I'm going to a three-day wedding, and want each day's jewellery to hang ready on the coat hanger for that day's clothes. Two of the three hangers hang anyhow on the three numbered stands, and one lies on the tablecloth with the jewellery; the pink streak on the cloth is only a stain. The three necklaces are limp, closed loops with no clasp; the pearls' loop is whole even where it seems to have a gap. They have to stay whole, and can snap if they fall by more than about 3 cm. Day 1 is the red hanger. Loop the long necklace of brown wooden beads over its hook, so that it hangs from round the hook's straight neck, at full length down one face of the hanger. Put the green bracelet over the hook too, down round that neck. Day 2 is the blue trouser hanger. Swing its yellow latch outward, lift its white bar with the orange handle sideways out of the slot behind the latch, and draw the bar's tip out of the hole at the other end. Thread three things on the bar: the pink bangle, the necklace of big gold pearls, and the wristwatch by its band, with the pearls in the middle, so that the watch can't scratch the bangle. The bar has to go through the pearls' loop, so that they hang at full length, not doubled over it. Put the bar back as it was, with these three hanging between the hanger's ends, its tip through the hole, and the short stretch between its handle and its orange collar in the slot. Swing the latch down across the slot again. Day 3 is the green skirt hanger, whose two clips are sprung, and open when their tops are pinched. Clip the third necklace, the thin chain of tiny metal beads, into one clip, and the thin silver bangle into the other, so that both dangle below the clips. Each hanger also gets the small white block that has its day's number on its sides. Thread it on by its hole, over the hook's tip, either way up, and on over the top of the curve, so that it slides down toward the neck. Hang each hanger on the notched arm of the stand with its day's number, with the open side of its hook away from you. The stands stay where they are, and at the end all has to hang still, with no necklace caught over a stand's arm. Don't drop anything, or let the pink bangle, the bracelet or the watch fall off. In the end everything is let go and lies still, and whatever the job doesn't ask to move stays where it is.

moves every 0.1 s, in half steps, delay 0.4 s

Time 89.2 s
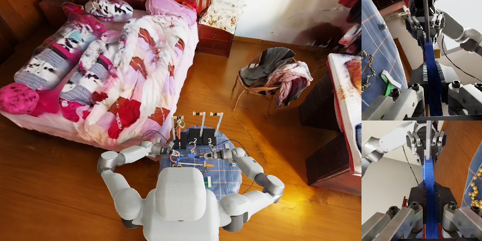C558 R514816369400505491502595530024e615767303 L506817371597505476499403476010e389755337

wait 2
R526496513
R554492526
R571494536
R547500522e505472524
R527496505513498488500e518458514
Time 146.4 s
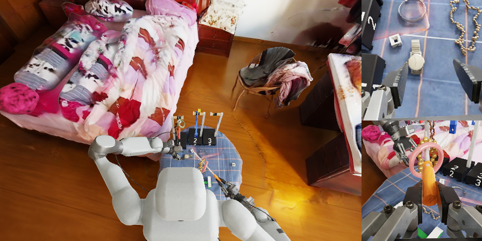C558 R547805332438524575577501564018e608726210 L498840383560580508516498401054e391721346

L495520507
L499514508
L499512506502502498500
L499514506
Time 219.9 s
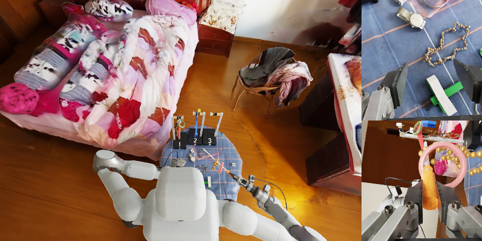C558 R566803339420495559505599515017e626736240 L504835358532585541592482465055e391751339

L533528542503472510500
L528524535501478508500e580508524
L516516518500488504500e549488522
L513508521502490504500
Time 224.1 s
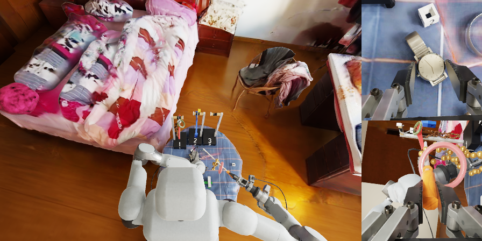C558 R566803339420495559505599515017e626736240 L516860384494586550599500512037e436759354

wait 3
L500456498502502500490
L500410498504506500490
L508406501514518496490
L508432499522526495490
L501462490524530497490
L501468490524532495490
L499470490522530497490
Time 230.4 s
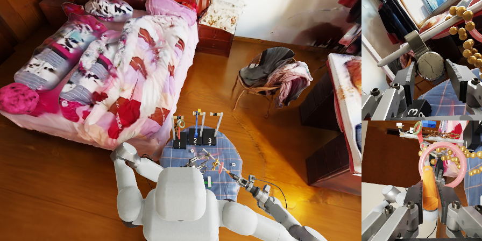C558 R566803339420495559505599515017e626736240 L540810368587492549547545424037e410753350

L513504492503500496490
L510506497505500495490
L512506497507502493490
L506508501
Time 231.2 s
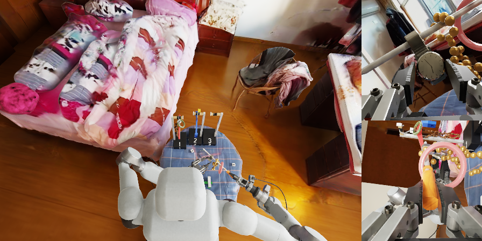C558 R567803339420495559505599515017e626736240 L544812365586482547550547427037e414761348

L502502500500500500514
L502502500500500500512
L502500500500500500509
hold
hold
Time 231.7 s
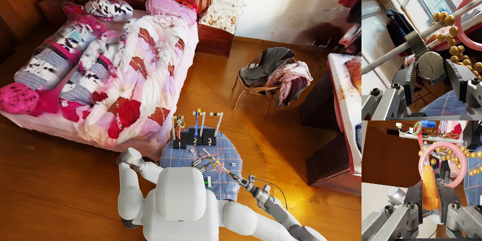C558 R567803339420495559505599515017e626736240 L544812366586482547550547427038e414762348

hold
hold
hold
hold
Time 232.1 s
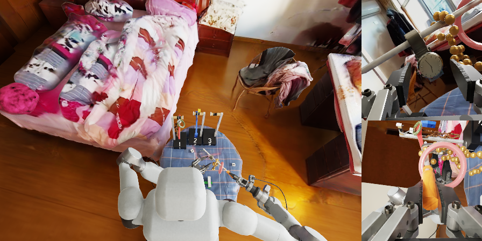C558 R567803339420495559505599515017e626736240 L544812366586482547550547427047e415762348

L487504494
L478504487
L472508485
L483506492
L487506494e480508488
L487504494e480508486
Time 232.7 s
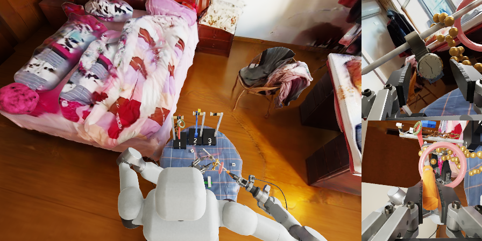C558 R567803339420495559505599515017e626736240 L542812364586481547550547427047e414762348

L483506494
L485502494
L483504492
L485504492
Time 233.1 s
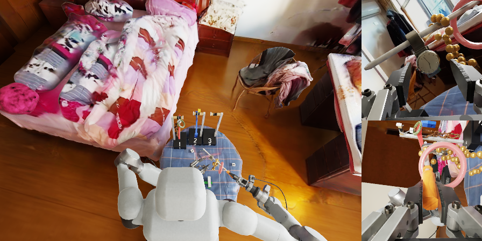C558 R567803339420495559505599515017e626736240 L539813363586482547550547427047e411762346

L489504495
L496502499
hold
hold
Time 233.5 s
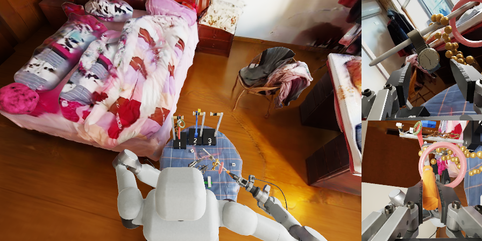C558 R567803339420495559505599515017e626736240 L537813362586481547550547427047e409763345

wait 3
L469502514490488499490
L443504527480476498490
L454502520482482500493
L460496519482482498500e459500475
L445494531478476499500e450500468
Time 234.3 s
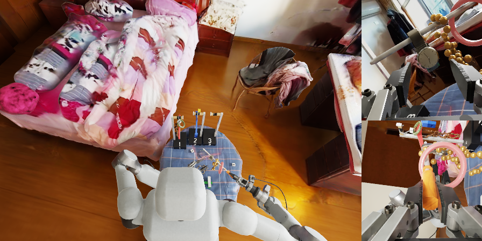C558 R567803339420495559505599515017e626736240 L534813363585482550552545427045e406763344

L458496521484482498500
L464490521486482498500
L454490534479474496500
L449484543475470495500
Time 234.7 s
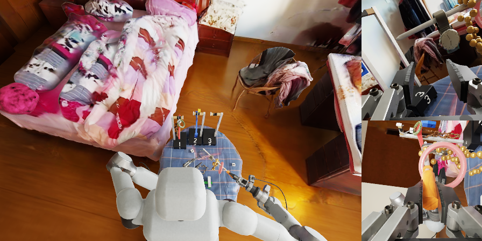C558 R567803339420495559505599515017e626736240 L523814368575491565564534431038e399762340

L457480542475470495500e468506472
L467470546479468493500e476514473
L472464550479466491500
L488454554480468488500
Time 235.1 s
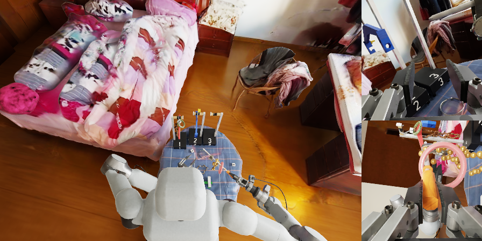C558 R567803339420495559505599515017e626736240 L514814375563500577575524439038e393762336

L505446556482468488500
L526434563486468488500e550552500
L539424568490466485500e570570497
L549422571492464483500
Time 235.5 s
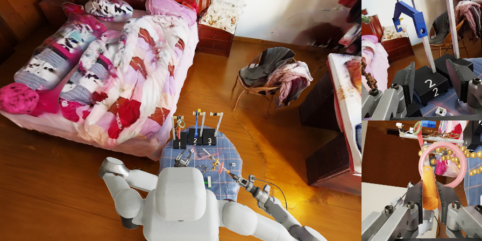C558 R567803339420495559505599515017e626736240 L506809385543511590589512456038e393765333

L561418571496468482500
L542446543499482490500e575544501
L514476518501494496500e524530485
L498508502
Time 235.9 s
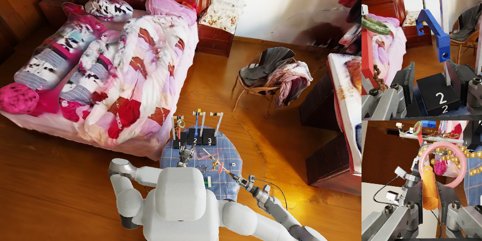C558 R567803339420495559505599515017e626736240 L512797398521517596598501478038e403773335

hold
hold
hold
hold
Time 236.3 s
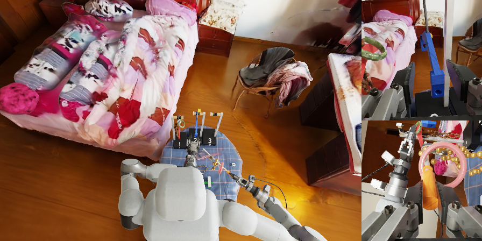C558 R567803339420495559505599515017e626736240 L517790403514516598599497486038e415779336

L505502522
L509506543
L507506556e508520485
L507504558e511528478
L500510534
L500508530
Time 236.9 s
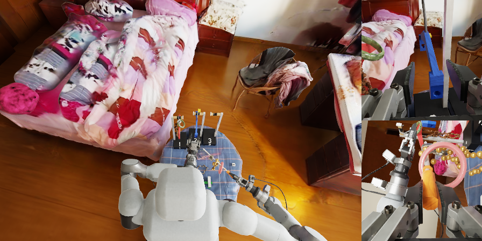C558 R567803339420495559505599515017e626736240 L518791407515517597599496486038e415780335

L508506531
L504504536e511516489
L501498522e508520483
L500506516
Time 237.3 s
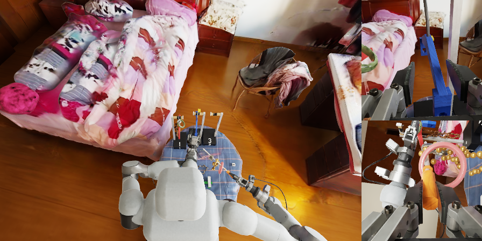C558 R567803339420495559505599515017e626736240 L520792415515516598599496486038e417782333

L504506516
L502502518
L502500518
L502498516e507508493
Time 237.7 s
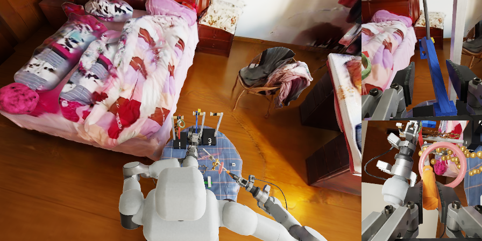C558 R567803339420495559505599515017e626736240 L521793420514516598599496486038e419784332

L504500516e507510493
L502504514
L501504508498500500462
L500500502500500500462
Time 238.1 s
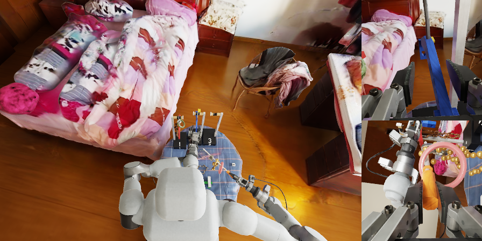C558 R567803339420495559505599515017e626736240 L521793423515516598599497486038e420784332

L500498500500500500473
L500498500500500500491
L500498500500500500490
L500498500500500500490
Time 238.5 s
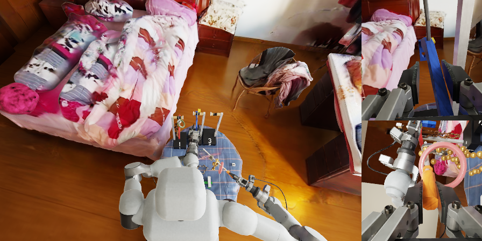C558 R567803339420495559505599515017e626736240 L521794425514517598599496486010e420785332

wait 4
L498480500500506498490
L494462501499512494490
L472466503500508484490
L456482503499502476490
L458500489499500478490
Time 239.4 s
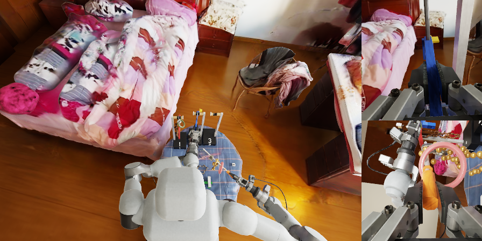C558 R567803339420495559505599515017e626736240 L522793425516517597599496484010e418785332

L465502476500500482490
L483502462499502490490
L492502455
L500500450e495518472
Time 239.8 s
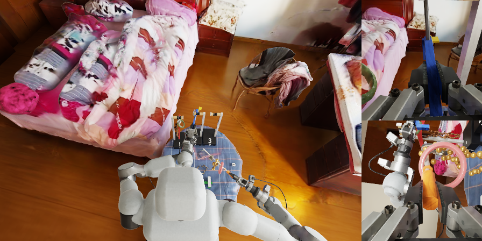C558 R567803339420495559505599515017e626736240 L515788425521515597597483481010e411784329

L500506448e494520470
L496506438
L495504428
L500506419
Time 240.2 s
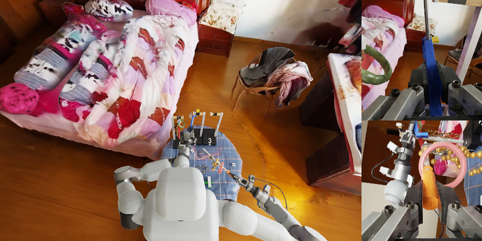C558 R567803339420495559505599515017e626736240 L513788417523514596596479480010e406785324

L500506450
L490512453492508497490e472512455
L475514443485512494490e445500442
L473516445485512494490
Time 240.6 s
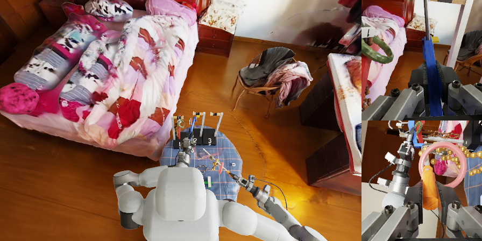C558 R567803339420495559505599515017e626736240 L512788404522514597596478481010e404788318

L471512459483516492490
L462518468476522489490
R487496492500496498490 L450516472476522487490
R476494483501492496490 L450514474476522487490
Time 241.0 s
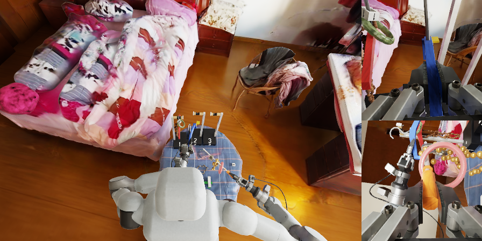C558 R567803339420495559505599515017e626736240 L510791394530520593594474476010e395787311

R469494478503490494490 L458514473476524489490
R469494480503490494490 L459510477478524489490
R469494480501490494490e504484503 L465508478480524488490
R467492480501490494490 L465510480481524490490
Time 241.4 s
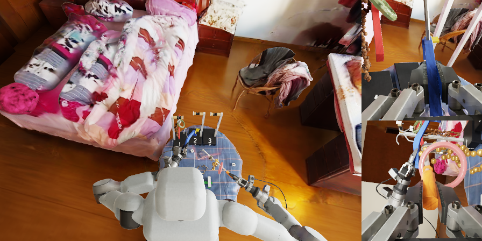C558 R563803337417496556506598516017e626735239 L502796386550535579584459465010e376773302

R467494478501490496490 L467512480481524490490
R469494480503490496490 L466512482481524490490
R469494480503490494490 L472512483481526490490
R470492482501490494490 L476512485480526488490
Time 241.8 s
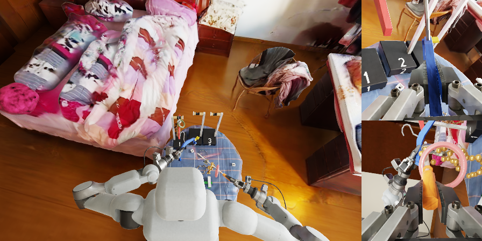C558 R558802333414499551509598518017e626732239 L498798380565540564574446459010e365759295

R469492480501490494490 L480510486480526488490
R469494478501490494490 L482510486481526490490
R469492480501492496490 L486506488482526488490
R469492480503492496490 L490504485482526486490
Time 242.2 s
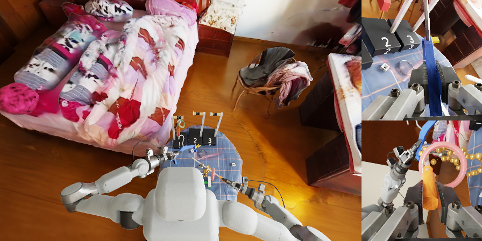C558 R551801329410501544511597520017e626730239 L494800373580542542559434454010e360749292

R469492478503490494490e502484502 L498504484482528486490
R469492480501490494490e502482504 L502504484484528488490
R467494480501490494490 L508502485486528486490
R469494478501490496490 L510502483486528486490
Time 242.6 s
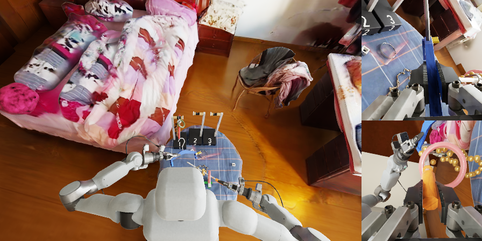C558 R545800324408504538514597522017e626728238 L492801367590538519543422453010e360749294

R469492478501490496490 L512502484484530486490
R469494480501492494490 L514498484484530486490e531502575
R469492480503492494490 L520498485486530486490e535488584
R469492478503490496490e503486506 L524500481488530485490
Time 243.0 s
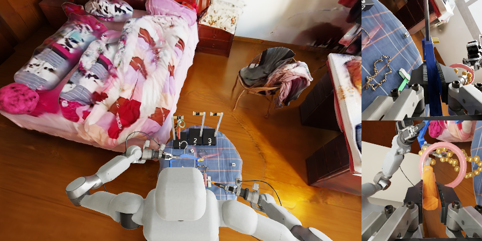C558 R539798320405508531516596525017e626726237 L494800362595529494524414455010e364753302

R472492481501490496490e505484511 L528498482490528487490
R476496483501492496490 L525498487491524489490e545498567
R480496486501494496490 L519498492493518491490
R489498491 L510504497496510497490
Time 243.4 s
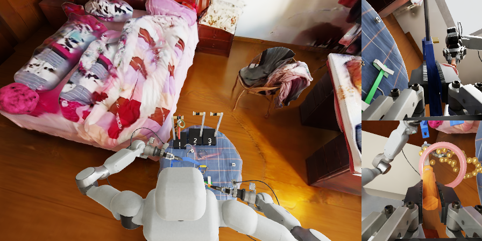C558 R532797315404511525518594528017e626724237 L499798356594515468501408461010e372755317

R496498499 L508502497498508496490e520484534
L509498495497510494490e523476539
L511500493497510494490
L509500495496508497490
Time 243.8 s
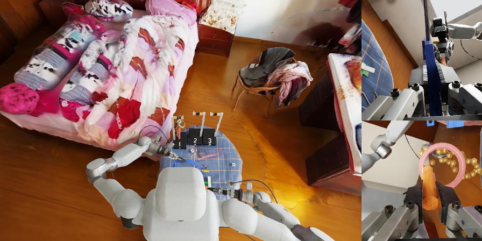C558 R529796313403513521519594529017e626723237 L502797354590508457492406466010e379755327

L507500495496508497490e524484531
Re503492508 L509498495498510496490e527476537
Re503492510 L507502495498508498490
hold
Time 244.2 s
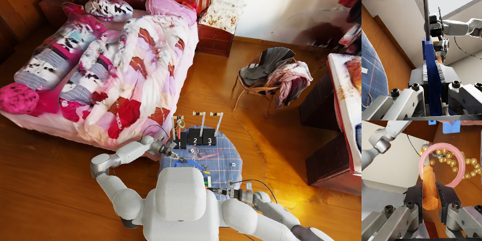C558 R529796313403513521519594529017e626723237 L504797353587504452487406469010e383753333

Le505492507
Le503492508
hold
hold
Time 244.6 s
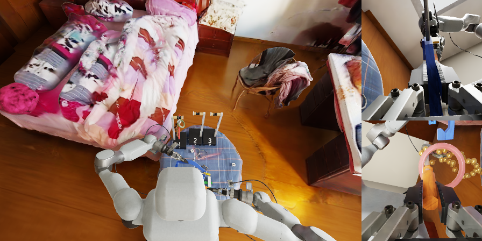C558 R529797313403514521519594529017e626722238 L505796352585501447483406471010e387751337

hold
hold
hold
hold
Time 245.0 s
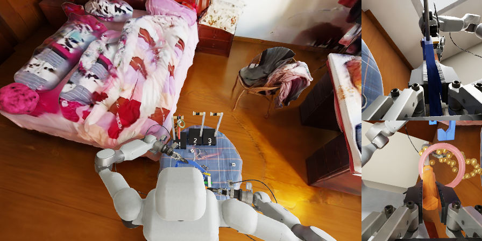C558 R529797313403514521519594529017e626722238 L505796352585501447483406471010e387750337

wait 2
L496506484
L492512469500500498490
L489518457
L488522455e489488495
L483516460e485478496
L478512468500500504490
L481508480
L482500488503498506490
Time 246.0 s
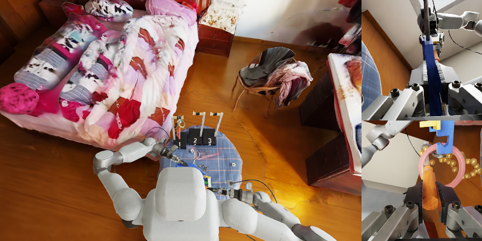C558 R529797313403514521519594529017e626722238 L504799346585499448482406471010e385750335

L483498494503498508490e483468496
L482494498503498506490e486464500
L483496496503498506490
L488498497
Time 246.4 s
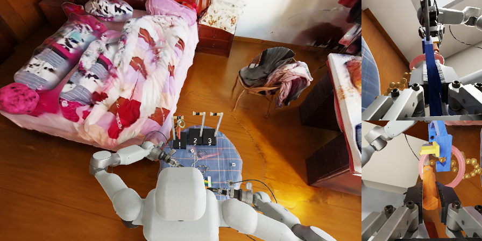C558 R529797313403514521519594529017e626722238 L501800341585502448484406470010e382746334

L489492495501498506490
L491490491503496510490e483462492
L493490495503498506490e487468496
L495496495
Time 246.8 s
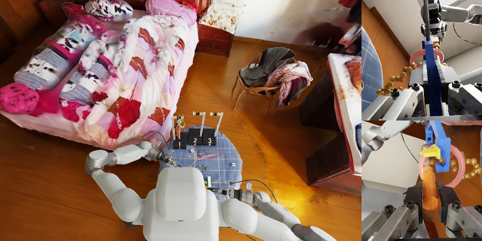C558 R529797313403514521519594529017e626722238 L498799341586506450488406468010e379741333

L498502496
hold
hold
hold
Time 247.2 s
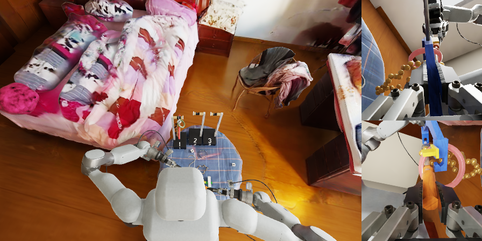C558 R529797313403514521519594529017e626722238 L497798340587510451492406467010e377737332

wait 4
L499504494
L501506488500500502490
L501506492
L501500496
L506500497e508482513
L510498497e510478517
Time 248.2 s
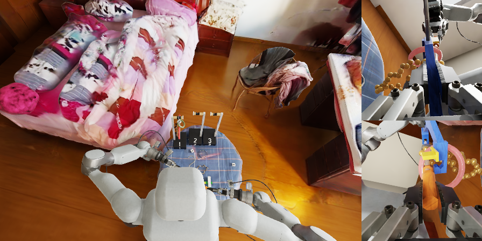C558 R529797313403514521520594529017e626722238 L497799339586511451493406467010e377737332

L511498495
L514496496
L514496496
L515496494
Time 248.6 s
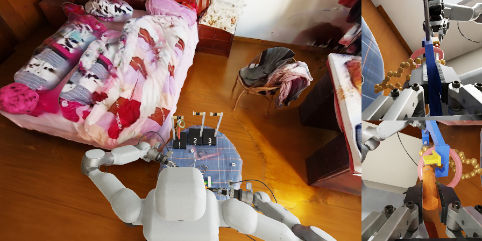C558 R529797313403514521520594529017e626722238 L498799338586511451493406467010e377736333

L510496497e509490511
L506498499e507490509
hold
hold
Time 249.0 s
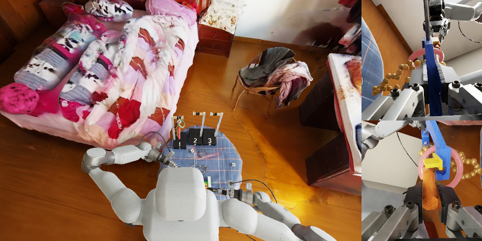C558 R529797313403514521520594529017e626722238 L500799337586511451493406467010e378734334

hold
R496504500
R494508503500500504490
R492510503501500506490
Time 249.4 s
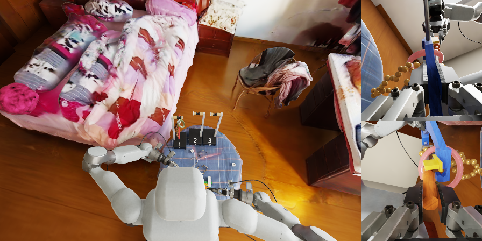C558 R529797313403514521520594529017e627722239 L501799337586511451493406467010e379734335

R492512503
R494508501
R498504500
R500506502500500502490
R499510504502498504490
